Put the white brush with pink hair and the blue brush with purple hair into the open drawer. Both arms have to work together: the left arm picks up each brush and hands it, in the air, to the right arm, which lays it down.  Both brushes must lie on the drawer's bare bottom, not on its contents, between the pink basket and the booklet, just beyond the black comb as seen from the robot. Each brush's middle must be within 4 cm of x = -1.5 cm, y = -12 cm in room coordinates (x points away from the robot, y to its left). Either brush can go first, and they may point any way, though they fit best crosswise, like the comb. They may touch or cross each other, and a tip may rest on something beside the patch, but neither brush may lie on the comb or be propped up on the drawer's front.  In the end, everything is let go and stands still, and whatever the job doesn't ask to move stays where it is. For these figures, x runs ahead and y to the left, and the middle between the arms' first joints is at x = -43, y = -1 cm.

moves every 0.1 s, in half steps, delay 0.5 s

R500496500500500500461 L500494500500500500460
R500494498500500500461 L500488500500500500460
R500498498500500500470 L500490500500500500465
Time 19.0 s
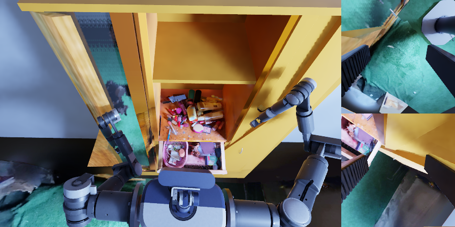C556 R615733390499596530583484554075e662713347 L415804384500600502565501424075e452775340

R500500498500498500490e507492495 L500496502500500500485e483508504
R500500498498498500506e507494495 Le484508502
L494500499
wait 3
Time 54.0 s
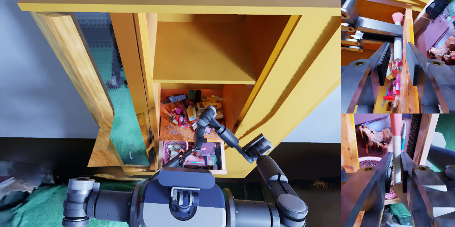C556 R541804382500600501510501400011e606756352 L533803380576510565502598482023e393801295

L501494488
L502488486e512502467
L502484482e515502463
L502480480
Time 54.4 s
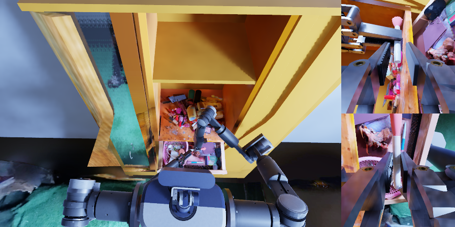C556 R541804382500600501510501400011e606756352 L533803377576510565501598483023e395802289

L502478482
L503486488
L502494496e506500487
Le506500485
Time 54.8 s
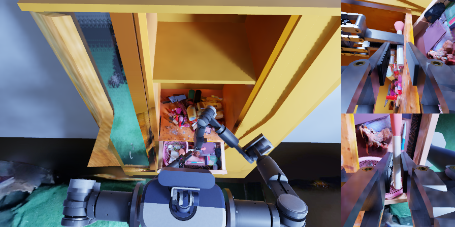C556 R541804382500600501510501400011e606756352 L534801374576510565501599483023e396802286

hold
hold
hold
hold
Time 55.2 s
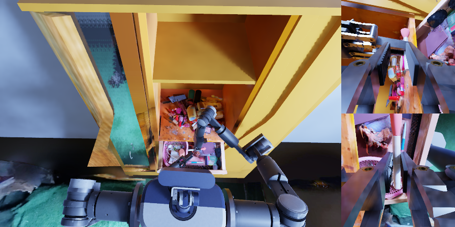C556 R541804382500600501510501400011e606756352 L534797371576510565502598483023e396802284

R510524499506506499500e515514492
R525574493521514496500e548544470
R535608476529518497500e573566448
R531590463522512501500e564556451
R517544474508504501500e533528474
R507512491
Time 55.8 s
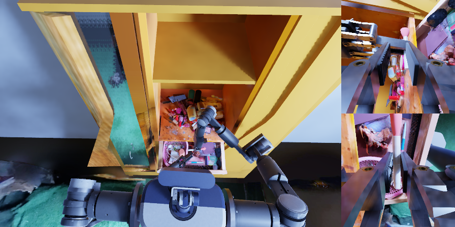C556 R541804382500600502509502400011e608757351 L534797371576510565502598482023e397802282

hold
hold
hold
R497538510e498520484
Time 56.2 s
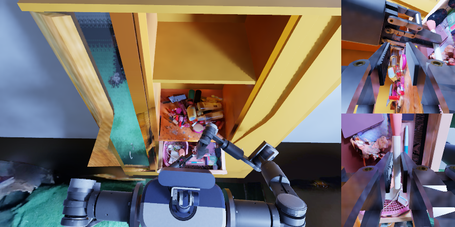C556 R546821378501599517499517401011e617766344 L534797371576510565502598482023e397802282

R495612524e494556451
R500632514e493564441
R503576494e496536465
R501520494
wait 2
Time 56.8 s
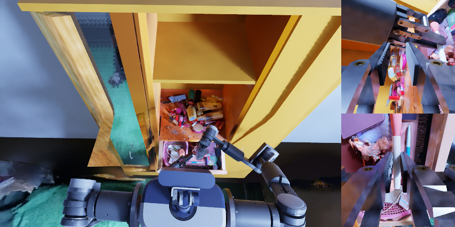C556 R546827381501598519499519402011e618768342 L534797371576510565502598482023e397802282

hold
R494504501
R492508501
R488514503
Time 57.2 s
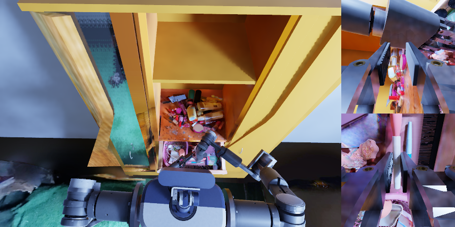C556 R547841381502598517498517402011e617776335 L534797371576510565502598482023e397802282

R486516502
R490512501
R494510501
R496510501
R498512500
R500512500
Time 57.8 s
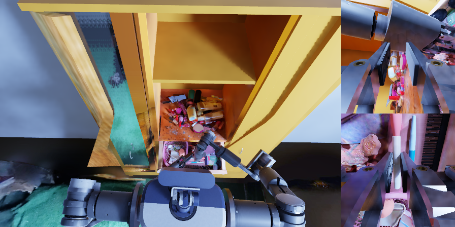C556 R545842382501598518498518402011e616776335 L534797371576510565502598482023e397802282

R500506500500500500514
R500502498500500500509e495508493
R500500500500500500507e495506493
hold
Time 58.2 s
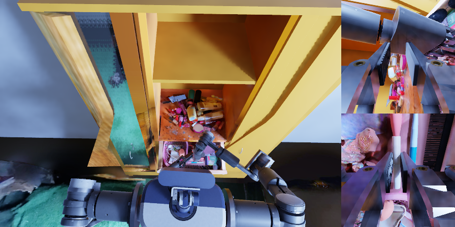C556 R543844383501598518498518402011e615776335 L534797371576510565502598482023e397802282

hold
hold
R500488496
R501476494
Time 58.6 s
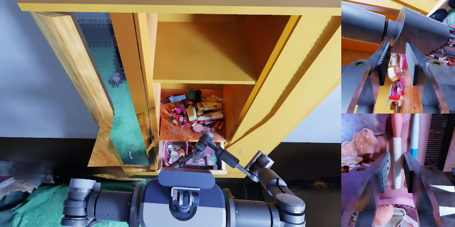C556 R544846383502598518498518402019e614777334 L534797371576510565502598482023e397802282

R498480498
R498480500500500500511
R500474498500500500511
R498478498500500500509
R500490500
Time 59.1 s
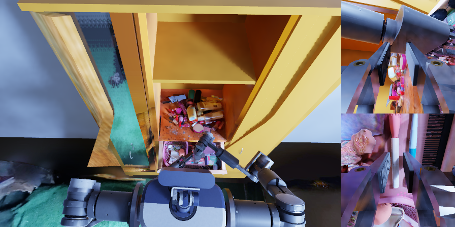C556 R544844382502598517498518402019e614777334 L534797371576510565502598482023e397802282

hold
hold
hold
R496468498e500486514
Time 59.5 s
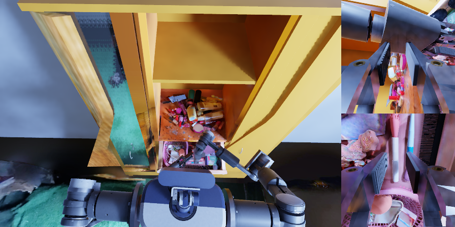C556 R544840381502598517499517402028e614776335 L534797371576510565502598482023e397802282

R492398487500500502500e498454546
R494348481e498426566
R502372486504498499500e497434556
R502440500e499466528
R500486502
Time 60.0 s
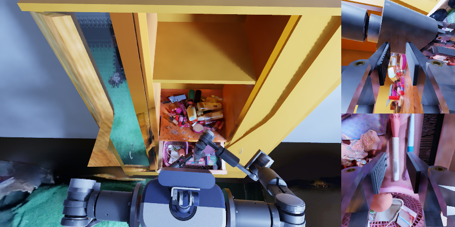C556 R544838381502599517498517401029e614774337 L534797371576510565502598482023e397802282

hold
hold
hold
L480500483e481496477
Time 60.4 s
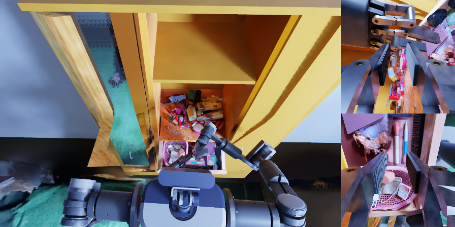C556 R543815377502598518498518402029e613764346 L534797371576510565502598482023e397802282

L443494453e447484437
L434496444e441478426
L462504467e465486457
L487506492
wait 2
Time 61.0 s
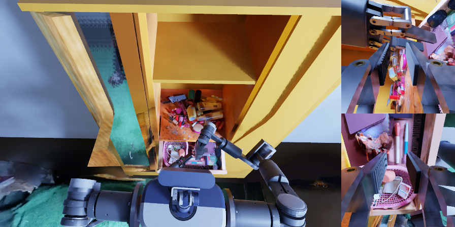C556 R543814377502598518499518402029e613763347 L531796369576510565502598483023e395802280

hold
hold
hold
hold
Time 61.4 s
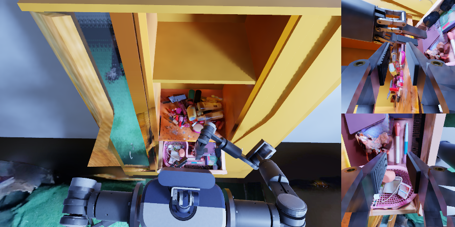C556 R543814377502598518499518402029e613763347 L525796363576510565502598482023e389800272

hold
hold
hold
hold
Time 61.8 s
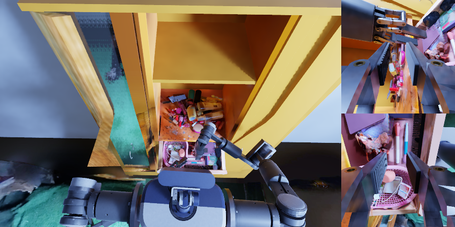C556 R543814377502598518499518402029e613763347 L525796363576510565502598482023e388799272

hold
hold
hold
hold
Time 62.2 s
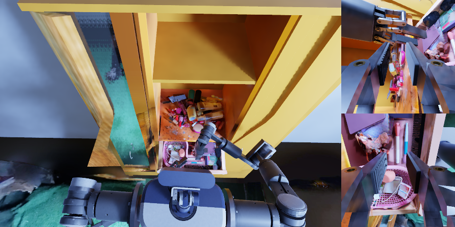C556 R543814377502598518499518402029e613763347 L525796363576510565502598482023e388799272

done
